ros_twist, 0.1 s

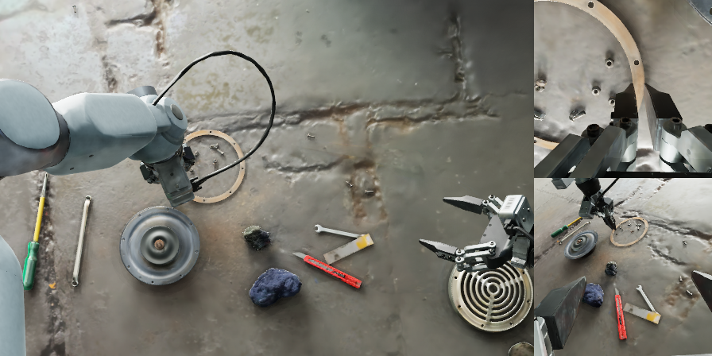R 357 -239 237, 29 84 -46, 83 -46 -33, 86. L 442 192 12, 0 1 -100, -49 87 1, 9. Camera 136 -5 1332, 24 2 -97, 8 -100 0

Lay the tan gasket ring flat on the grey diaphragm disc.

right_twist: {linear: {x: 0.000, y: 0.000, z: 0.000}, angular: {x: 0.00, y: 0.00, z: 0.00}}
right_gripper: {position: 0.087}
left_twist: {linear: {x: 0.010, y: 0.019, z: 0.011}, angular: {x: 0.00, y: 0.00, z: 0.00}}
left_gripper: {position: 0.000}
